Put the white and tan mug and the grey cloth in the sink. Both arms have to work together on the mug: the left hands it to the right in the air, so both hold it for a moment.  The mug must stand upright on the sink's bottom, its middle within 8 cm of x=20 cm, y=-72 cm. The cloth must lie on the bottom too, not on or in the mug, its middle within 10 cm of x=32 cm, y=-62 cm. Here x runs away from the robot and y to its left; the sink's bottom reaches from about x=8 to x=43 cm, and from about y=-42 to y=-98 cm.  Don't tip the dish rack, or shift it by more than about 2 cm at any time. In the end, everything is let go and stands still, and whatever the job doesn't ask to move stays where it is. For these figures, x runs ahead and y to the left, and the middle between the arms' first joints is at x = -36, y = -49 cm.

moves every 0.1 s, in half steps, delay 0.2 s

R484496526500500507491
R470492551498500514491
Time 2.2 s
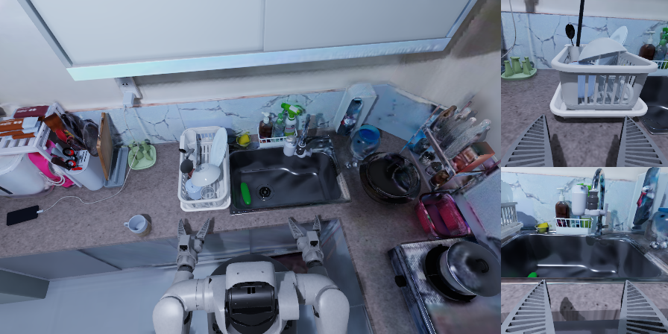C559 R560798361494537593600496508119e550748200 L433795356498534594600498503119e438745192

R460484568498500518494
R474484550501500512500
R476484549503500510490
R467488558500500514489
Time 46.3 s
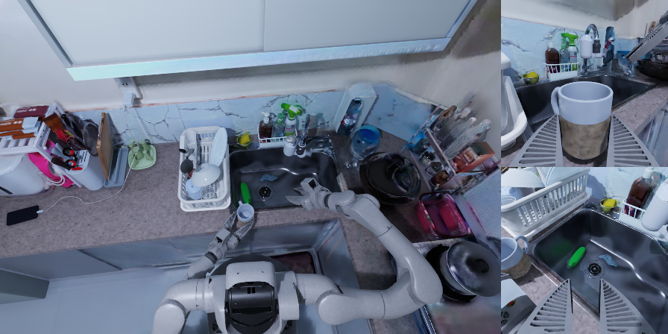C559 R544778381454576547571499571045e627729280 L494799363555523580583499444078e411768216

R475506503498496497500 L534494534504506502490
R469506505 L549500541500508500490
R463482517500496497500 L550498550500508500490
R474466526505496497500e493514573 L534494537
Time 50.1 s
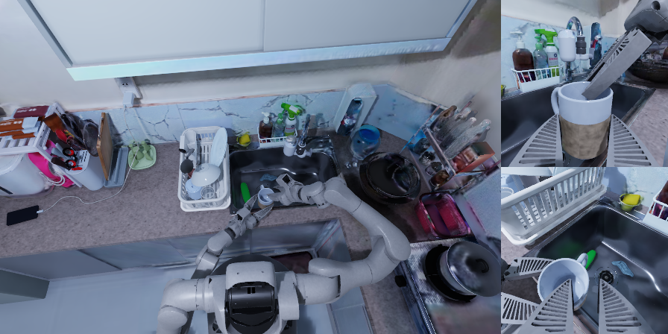C559 R523790388454579541566500575041e618743311 L517799383564522573575500434078e417789249

R496506508
R494508509e501492502
R493508507e503492500
R494500509
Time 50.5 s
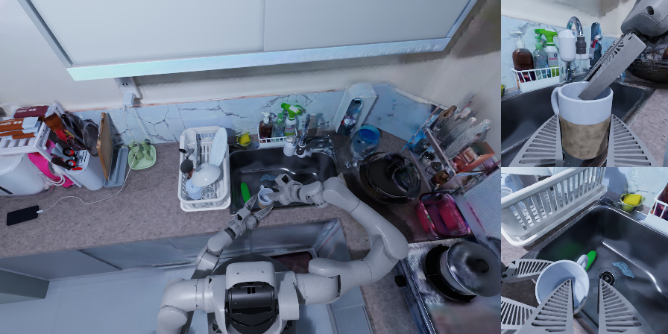C559 R522791389454579540566500575041e617744312 L517799383564522573575500434078e417789249

R496500505500500500481
R498500504500500500481
R500500503500500500492
hold
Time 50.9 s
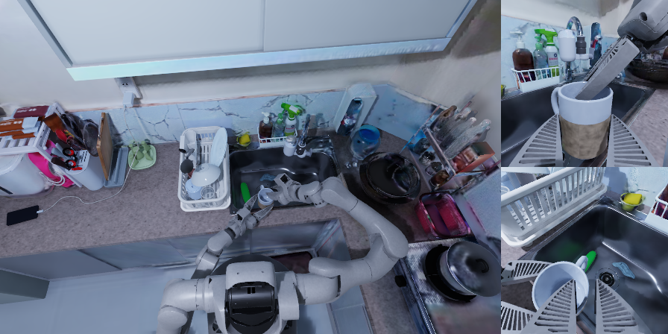C559 R521792390454579541566500575031e617743312 L517799383564522573575500434078e417789249

hold
hold
hold
R499502498500500500490
R500500500500500500490
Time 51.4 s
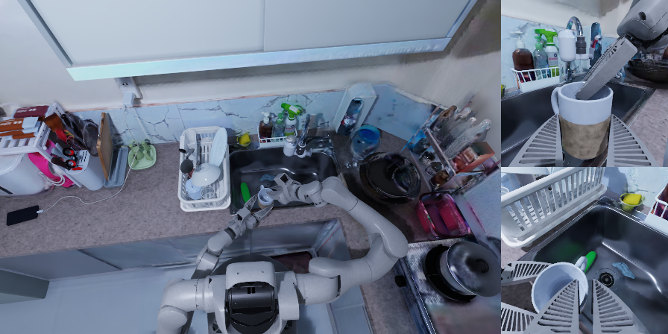C559 R521792390454579541567500575020e617743312 L517799383564522573575500434078e417789249

R500500500500500500493
hold
hold
hold
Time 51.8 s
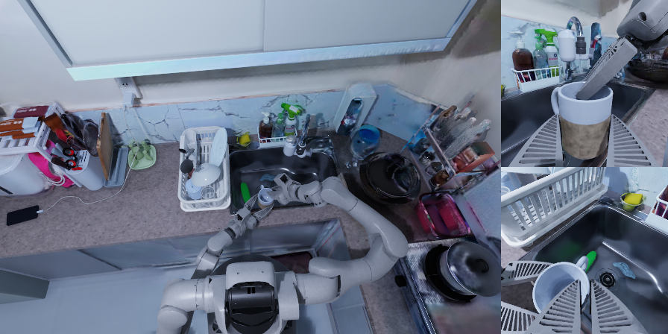C559 R521792390454579541566500575014e617743312 L517799383564522573575500434078e417789249

R501500502502500499487
hold
hold
hold
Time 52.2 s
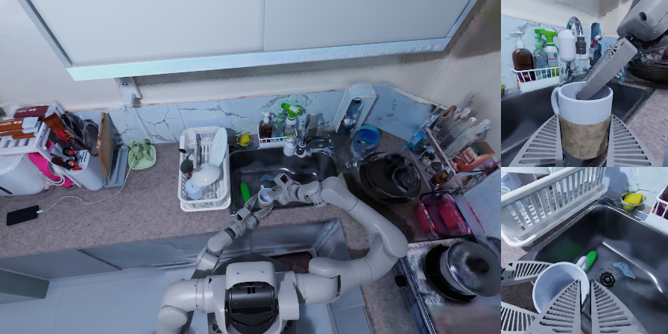C559 R521792390454579541566500575014e617743312 L517799383564522573575500434078e417789249

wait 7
L500500500499502498514
L500500500499502498513
R499500498498500501488 L498500501500500500510
R499500498498500501490
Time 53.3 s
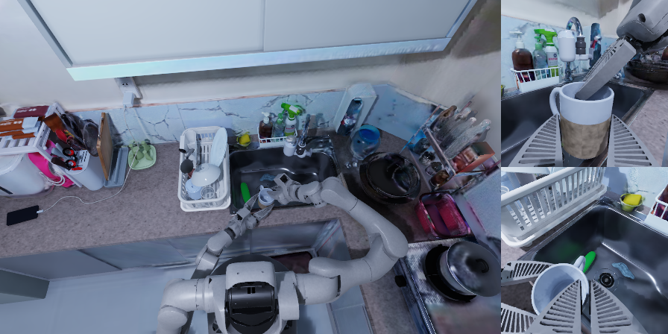C559 R521792390455579541566499575012e617743312 L517799383565522573575500434084e417789249

R499500498498500501490
R496500498498498501490
R496498498 L501502502498500501525
R496498498 L500502500498500501525
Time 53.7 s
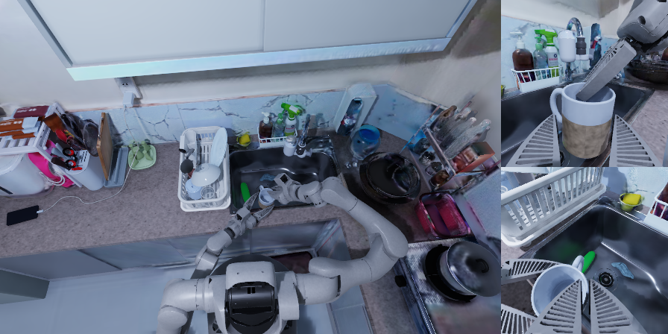C559 R521792391455579541567499575011e617743312 L517799383565522573575500434089e417789249

R495498496 L500502500500500500514
R497498495 L500504500
R497498495 L498504501
R495498496 L498506501
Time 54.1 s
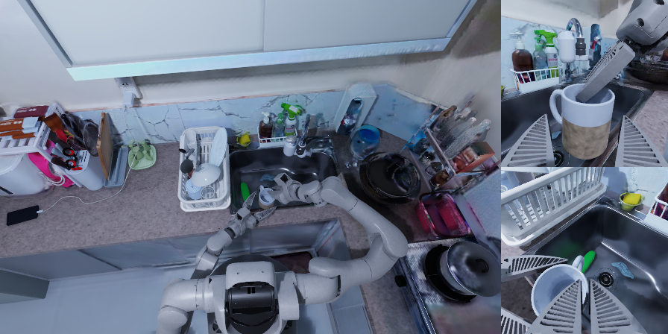C559 R521792391455579541566499575011e617744312 L517798383565522573575500433112e417789249

R495498496 L500506500
R496498498 L482504481
R496498498 L465500461
R495498496 L462500446498502501505
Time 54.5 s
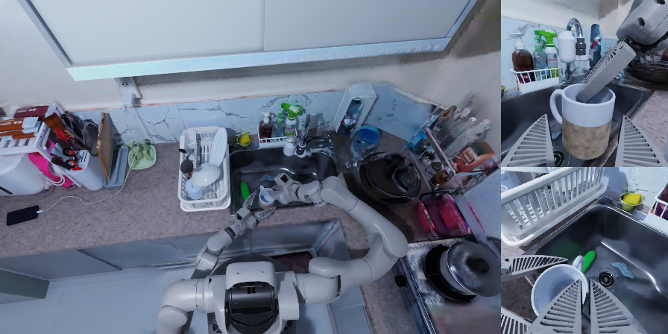C559 R521792391455579541566499575011e617743312 L516798383565522573575500434113e416788247

R495498496 L465502444497502500505
R508498511e507490493 L459502443497500500505
R521496527e508488494 L454500439497496500500
R532496538 L452500439496492501500
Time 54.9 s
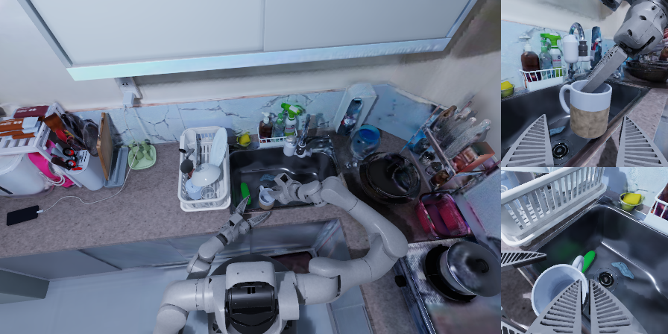C559 R522793391455579540566499575011e617743312 L508797375564521574575501434117e412782237

R533504536 L451500442496490501500
R525506524 L458500454497492500500
R525512524 L456500455497490500500
R528518529 L448496454496486501500
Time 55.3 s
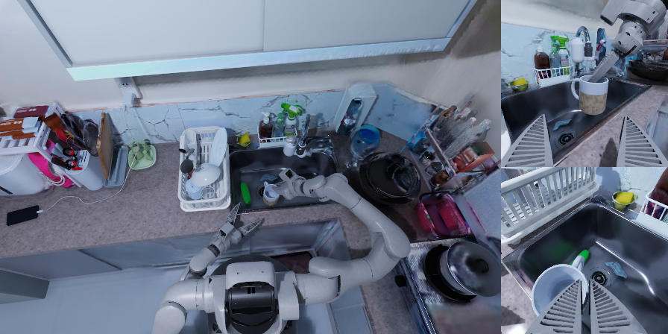C559 R528793397455580541566499575011e618742311 L498795365560522577579501439118e409771222

R534526530497502502490 L442496450494482499500
R534532527 L442498450496482501500
R535534532496500501490 L440498450496482501500
R535534532 L440498450496484501500
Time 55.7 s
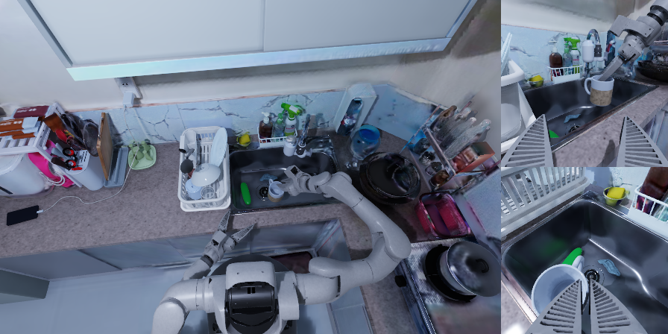C559 R535797404455580541566499575011e619742310 L487793357552523583585501447118e410758208

R517514520 L464502467497490500500
R514514520 L462502468497488500500
R520528525497500502490 L448496461497484500500
R531538530 L438498451496482501500
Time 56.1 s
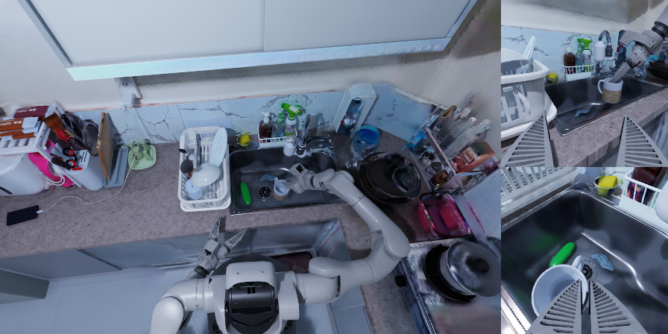C559 R541804409456581539566500575011e618743310 L477792349543524587589500455118e413743198

R512516521 L462504468496490501500
R509524520 L485508486
R515544524 L498506497
R515544521e485532503 L499504498
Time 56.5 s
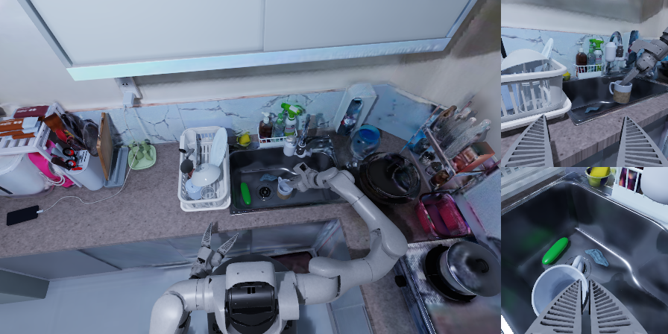C559 R547810413456581538567501574011e618745310 L469791343536525590593500463118e417732192

R509550516e482536503 L499504498
R505566511 L499504498
R505562507 L499504498
R503558508 L499504498
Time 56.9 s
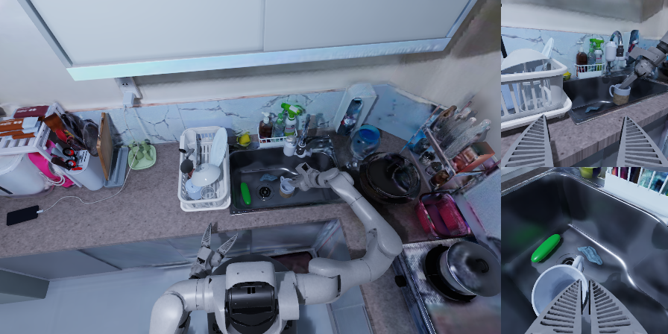C559 R551817418456581539567500574011e616749310 L469791343536525590593500463118e417731192

R501566509 L500504497
R500552503 L500504497
R496544501
R493546500e481530501
